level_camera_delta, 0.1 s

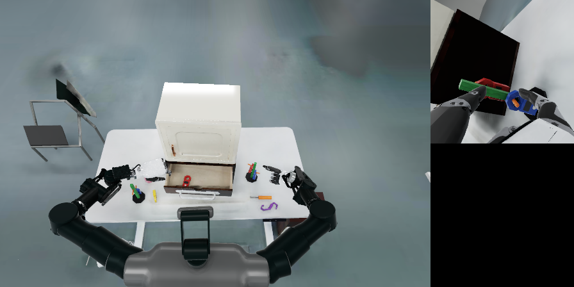R 285 1150 648, -76 31 57, 49 85 20, 40, tips 10 108 204, 8 174 212, -5 121 139, -23 127 137, -41 133 146. L -214 1057 541, 41 91 10, 84 -41 35, 24, tips 4 111 199, 6 164 204, 14 120 137, 31 123 129, 49 129 136. Camera 1267, 1 82 57, 100 -1 0

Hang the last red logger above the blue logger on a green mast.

R500500500500500500505t500500500i500500500 L516507501501508504504t500501500i500500500
